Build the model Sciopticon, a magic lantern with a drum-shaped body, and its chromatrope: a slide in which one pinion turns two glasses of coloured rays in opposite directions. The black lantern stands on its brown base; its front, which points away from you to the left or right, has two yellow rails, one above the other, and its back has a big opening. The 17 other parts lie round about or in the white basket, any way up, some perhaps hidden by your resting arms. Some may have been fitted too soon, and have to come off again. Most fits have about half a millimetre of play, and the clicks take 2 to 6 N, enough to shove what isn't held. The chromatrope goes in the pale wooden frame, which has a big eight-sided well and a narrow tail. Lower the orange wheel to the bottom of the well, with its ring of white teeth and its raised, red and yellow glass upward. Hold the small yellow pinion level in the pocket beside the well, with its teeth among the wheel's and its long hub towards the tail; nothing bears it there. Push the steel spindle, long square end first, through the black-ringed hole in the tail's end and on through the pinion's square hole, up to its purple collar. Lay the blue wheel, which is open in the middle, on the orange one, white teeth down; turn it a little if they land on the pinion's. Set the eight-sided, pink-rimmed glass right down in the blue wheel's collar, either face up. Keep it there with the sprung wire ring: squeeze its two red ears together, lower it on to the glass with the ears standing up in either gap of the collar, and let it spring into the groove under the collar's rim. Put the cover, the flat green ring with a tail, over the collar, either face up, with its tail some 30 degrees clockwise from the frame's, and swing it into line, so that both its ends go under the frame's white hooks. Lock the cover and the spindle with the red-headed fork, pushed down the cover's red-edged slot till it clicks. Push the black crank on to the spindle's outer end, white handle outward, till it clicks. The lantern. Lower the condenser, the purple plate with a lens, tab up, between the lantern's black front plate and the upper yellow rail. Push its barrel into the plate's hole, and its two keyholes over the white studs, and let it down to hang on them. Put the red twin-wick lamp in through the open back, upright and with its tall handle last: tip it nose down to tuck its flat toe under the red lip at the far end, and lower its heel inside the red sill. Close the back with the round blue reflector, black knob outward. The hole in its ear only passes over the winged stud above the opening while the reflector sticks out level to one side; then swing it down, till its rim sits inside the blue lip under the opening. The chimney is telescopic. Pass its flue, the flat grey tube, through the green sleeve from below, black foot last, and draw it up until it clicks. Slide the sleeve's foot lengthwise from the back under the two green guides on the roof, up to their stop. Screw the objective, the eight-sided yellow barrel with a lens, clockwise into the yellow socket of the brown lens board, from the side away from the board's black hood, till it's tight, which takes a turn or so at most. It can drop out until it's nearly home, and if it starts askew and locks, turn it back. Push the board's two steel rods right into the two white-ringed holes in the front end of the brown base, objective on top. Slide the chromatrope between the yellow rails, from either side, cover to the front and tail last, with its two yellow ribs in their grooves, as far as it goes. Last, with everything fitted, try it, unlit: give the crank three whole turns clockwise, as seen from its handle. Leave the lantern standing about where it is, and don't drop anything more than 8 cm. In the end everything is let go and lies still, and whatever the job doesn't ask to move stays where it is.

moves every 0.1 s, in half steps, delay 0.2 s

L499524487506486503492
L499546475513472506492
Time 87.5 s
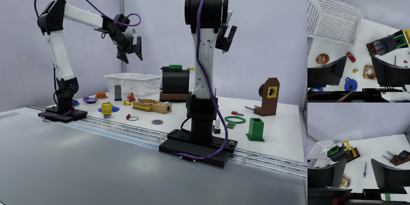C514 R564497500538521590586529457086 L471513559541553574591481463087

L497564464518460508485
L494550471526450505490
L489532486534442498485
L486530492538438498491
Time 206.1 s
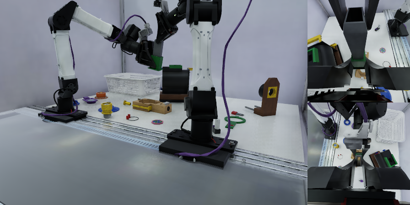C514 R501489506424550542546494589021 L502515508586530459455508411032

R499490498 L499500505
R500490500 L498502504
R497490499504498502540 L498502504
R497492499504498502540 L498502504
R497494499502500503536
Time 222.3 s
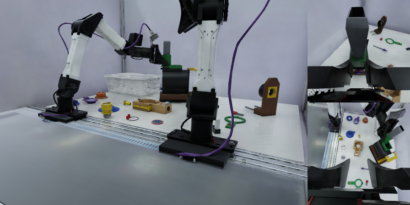C514 R524479486424548544546491588060 L518515554599509496496500400032

L531496498
L530496499
L527498498
L528498497
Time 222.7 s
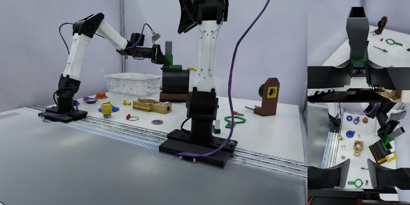C514 R524479486424548544546491588060 L520515554600509496496500400032

L528496497
L527496498
L530496499
L528496497
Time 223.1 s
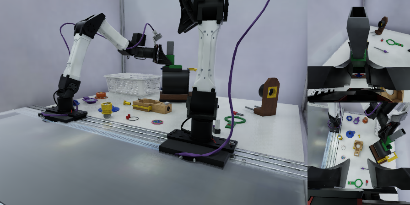C514 R524479486424548544546491588060 L522515554600509496496500400032

L525496499
L527496498
L528496497
L527496498
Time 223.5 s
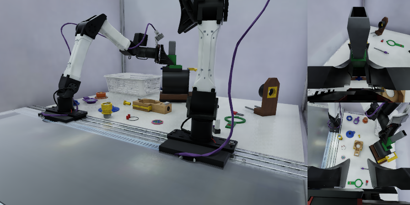C514 R524479486424548544546491588060 L525515553600509496496500400032

L527496498
L527496498
L527496498
L522496498
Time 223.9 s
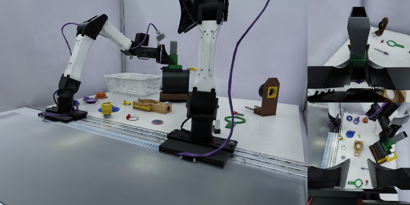C514 R524479486424548544546491588060 L527515553600509496496500400032

L516496500
L513496499
L513496499
L511496498
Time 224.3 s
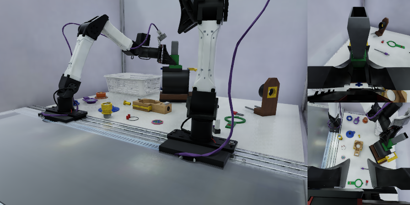C514 R524479486424548544546491588060 L528515553600509496496500400032

L506496499
L503496501
L502496499
L502496499
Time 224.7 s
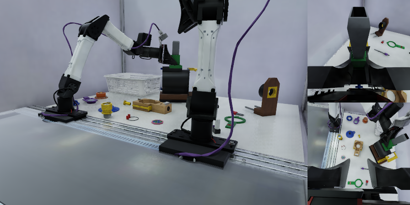C514 R524479486424548544546491588060 L529515553599510496496500400032

L502496499
hold
L502496499
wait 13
L500498500500500500535
L500498500500500500535
L500498500500500500533
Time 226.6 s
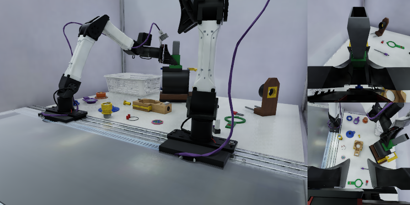C514 R524479486424548544546491588060 L529515553599510496496499400032

L492496514
L488496523
L488496523
L487496522
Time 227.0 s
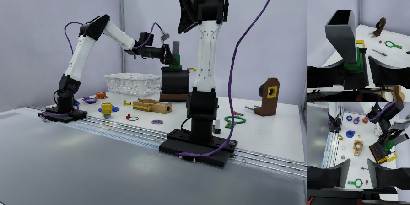C514 R524479486424548544546491588060 L532515549599511493493499400066

L464484521
L445472516
L425460507
L413446494
L408432471504498502500
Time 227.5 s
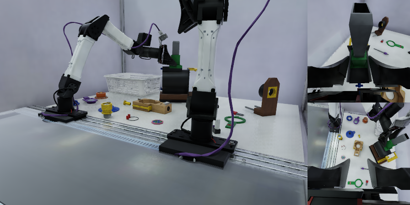C514 R524479486424548544546491588060 L529516553599511495495498400066

L407430457504494507500
L420446447503494512500
L422468439498492520500
L420494440493488527500
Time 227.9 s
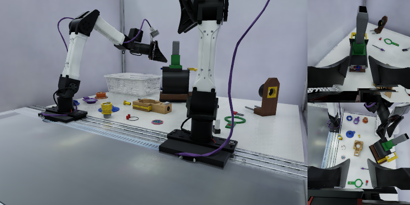C514 R524479486424548544546491588060 L514510553599516498499494400066

L422512446491486531500
L416518445490482534500
L414518444488480535500
L423520448491482531500
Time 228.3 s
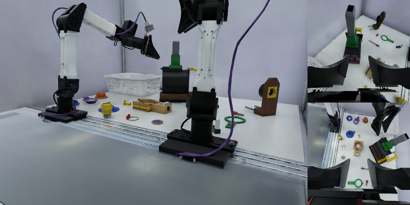C514 R524479486424548544546491588060 L504507546596527502505490401066

L421522445490482534500
L420526443489482537500
L429528447490486534500
L425532444488484535495
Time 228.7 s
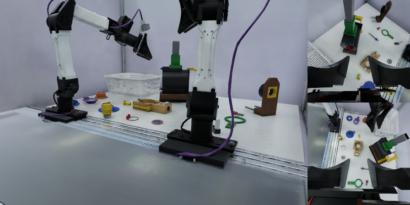C514 R524479486424548544546491588060 L493508541590542509517485403066

L424534438487484538495
L438530446491488531500
L431532443490486534500
L427536443486482536500
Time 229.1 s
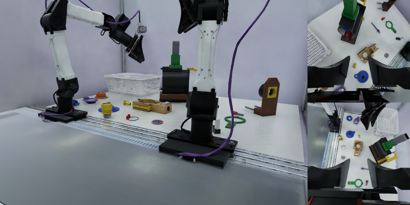C514 R524479486424548544546491588060 L484512536582555513527482405062

L438530451490484529500
L433534446487482533500
L430540444486480536500
L442536453488484530500
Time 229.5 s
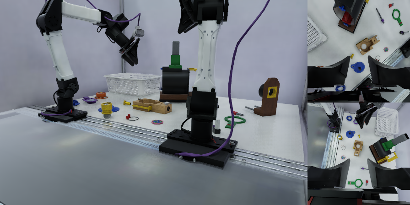C514 R524479486424548544546491588060 L475516529570570515538481409062

L438542451487482533500
L433546449486480536500
L424554443483476542500
L419560438483476545500
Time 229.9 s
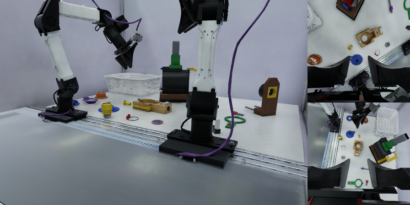C514 R524479486424548544546491588060 L467521524556581515548482414062

L420564443482474548495
L421568445482472548495
L424572447483472550500
L428578450481472551500
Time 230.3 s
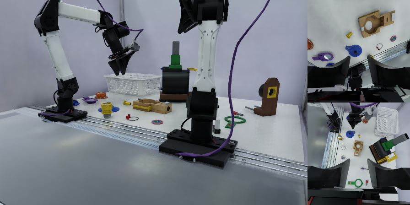C514 R524479486424548544546491588060 L459528517539591512559485420061

L439582455482474548500
L448578463485478541500
L458568469488482535500
L471546478495488524500
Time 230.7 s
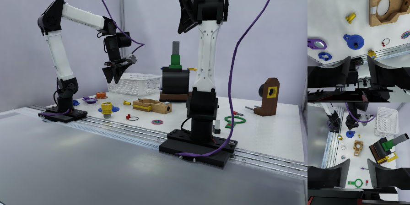C514 R524479486424548544546491588060 L449539510514599504572493431058

L479538484498494515500
L484536489501498509500
L487538489501500506500
L490538492503500505500
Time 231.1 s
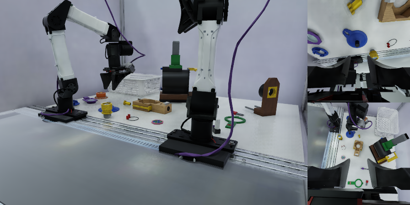C514 R524479486424548544546491588060 L446545508503600500577497436058

L494534494
L495532496
L494532494
L494534494503502505500
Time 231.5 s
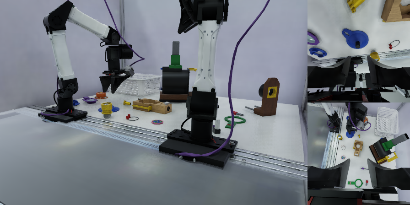C514 R524479486424548544546491588060 L445549508502600500577498437058

L494528494
L494522494
L493516492
L491512493
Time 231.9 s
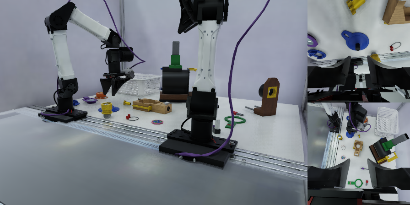C514 R524479486424548544546491588060 L445552508501600500578499437058

L490512492
L491510493
L496504498
hold
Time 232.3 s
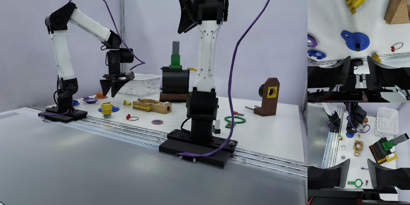C514 R524479486424548544546491588060 L445553507500600500577500436058

hold
hold
hold
hold
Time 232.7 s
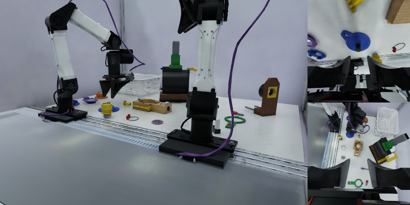C514 R524479486424548544546491588060 L444554507499600501577501436058

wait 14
L497514499
L497528502
L497538502501500502500
L501540506
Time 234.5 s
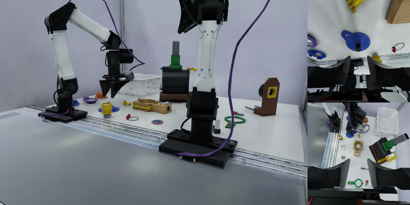C514 R524479486424548544546491588060 L444554507499600501577501436058

L507536508
L508530509
L505528509
L505526509
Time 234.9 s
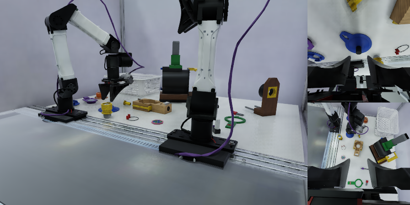C514 R524479486424548544546491588060 L443558506499600501577501436058

L502530508
L501530506
L501530506
L501524506
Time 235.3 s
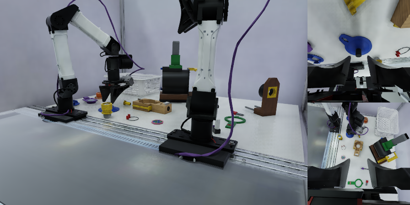C514 R524479486424548544546491588060 L443561507500600501577501436058

L501518506
L501514506
L500512504
L499512505
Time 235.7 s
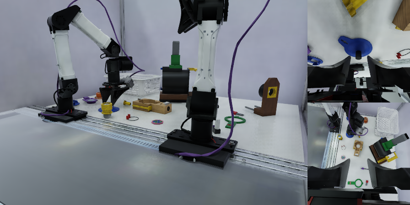C514 R524479486424548544546491588060 L444563507500600502577501436058

L498512504
L498510504
L499506503
hold
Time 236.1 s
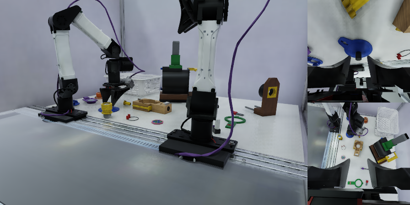C514 R524479486424548544546491588060 L444563507500600502577501436058

hold
hold
hold
hold
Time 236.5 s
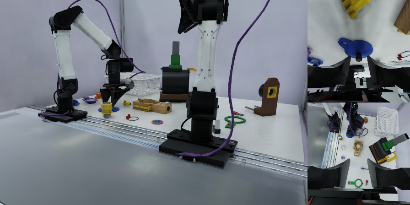C514 R524479486424548544546491588060 L444564507499600502577502436058

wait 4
L500500500500500500460
L500500500500500500460
L500500500500500500460
L500498500500500500481
L500500500500500500481
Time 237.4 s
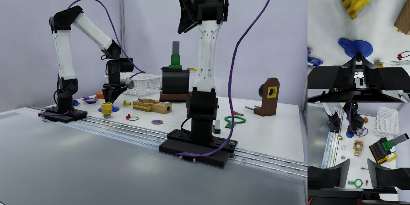C514 R524479486424548544546491588060 L444564507499600502577502436020

L500500500500500500481
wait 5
L501470502
L504440502501500497490
L521422516500502481490
L538408529503502466490
L547412537502504452490
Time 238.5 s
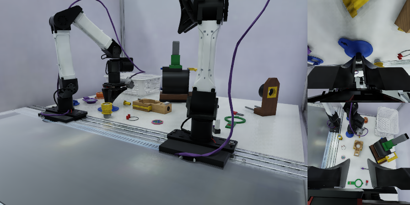C514 R524479486424548544546491588060 L444562507498600501577502436020

L551418539501506446490
L556426536499508443490
L563426535500510437490
L573424541504512432490
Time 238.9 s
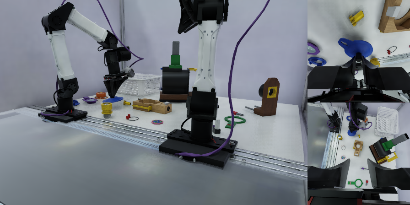C514 R524479486424548544546491588060 L448553513515599503577490437020

L581420547507512429490
L586416551509512425490
L588414555511512424490
L588412555512512423490
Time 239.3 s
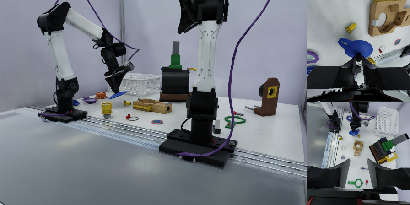C514 R524479486424548544546491588060 L452548516534594500573474437020

L588410555514514422490
L585410554514514422490
L584412552514514422490
L582418552512514423490
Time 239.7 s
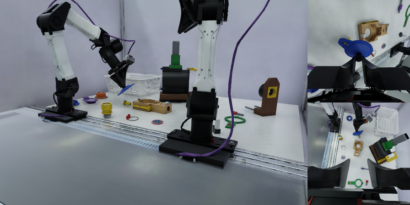C514 R524479486424548544546491588060 L461542523560580500562453437020

L577426547511514424490
L572434543507514426490
L568436541506512427490
L567432542507514426490
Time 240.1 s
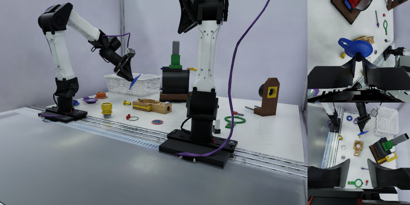C514 R524479486424548544546491588060 L470535530578562502547442433020

L565428543509514425490
L560426543512514426490
L558424543514512426490
L559424533517512434490
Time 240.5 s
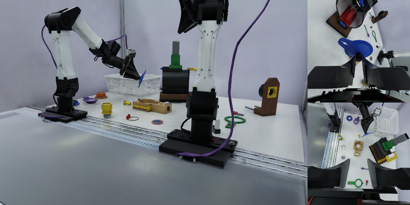C514 R524479486424548544546491588060 L479533537593536500527429435020

L555426523518510445490
L548428511520508456490
L542434496520508467490
L537438492518506475490
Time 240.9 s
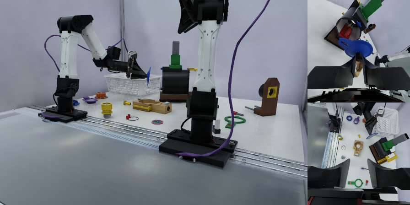C514 R524479486424548544546491588060 L486531543599516501513424436020

L532450495518504483490
L529460502513502487490
L527462507513500487490
L528460509514500489490
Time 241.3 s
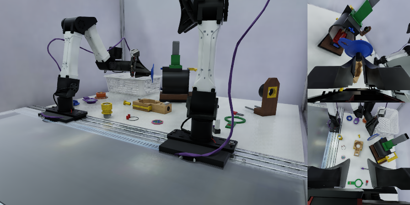C514 R524479486424548544546491588060 L492528542600507498504425434020

L529458510516498488490
L529454510516500488490
L522456510516500488490
L516458511513500487490
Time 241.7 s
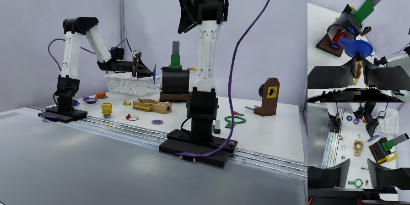C514 R524479486424548544546491588060 L495528541600507499505424435020

L513460511513500487490
L512460509514502489490
L512458509514502489490
L511456507516502488490
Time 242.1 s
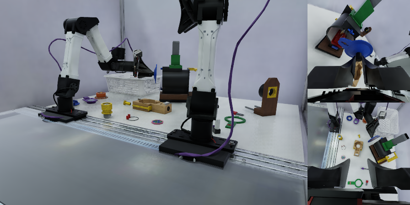C514 R524479486424548544546491588060 L496528541600507499505424435020

L509460507514502489490
L505470501511502491490
L503482501506502494490
L502488499
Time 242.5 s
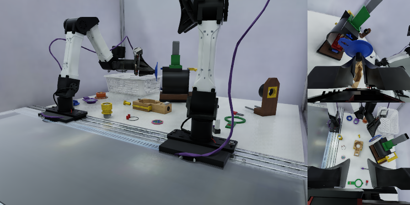C514 R524479486424548544546491588060 L497525543600504500502427432020

L499494498
L498498497
hold
hold
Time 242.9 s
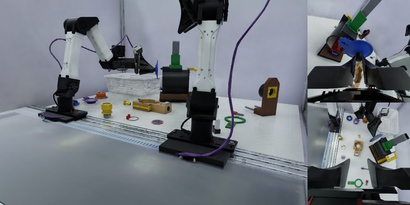C514 R524479486424548544546491588060 L497523543600502500501429430020

hold
hold
hold
hold
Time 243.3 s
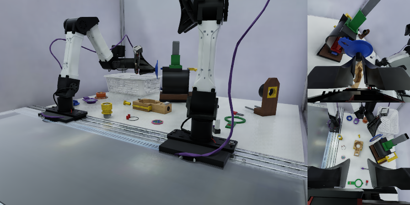C514 R524479486424548544546491588060 L497523543600501499500429430020

L503500498
L508500498
L512500497500502500490
L517498497
L513498502
L509502504
L506506506
L504508507
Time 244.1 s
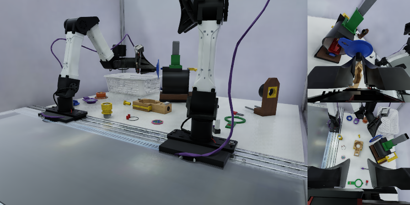C514 R524479486424548544546491588060 L499522541600501497498429429020

L504508507
L504508507
L504508507
L503508505
L502510503
L501508502
L501506502
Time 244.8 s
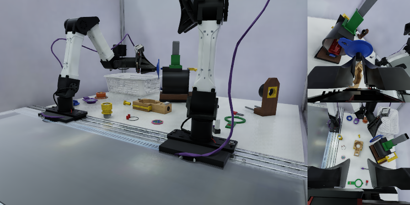C514 R524479486424548544546491588060 L499522542600501497498430429020

hold
hold
hold
hold
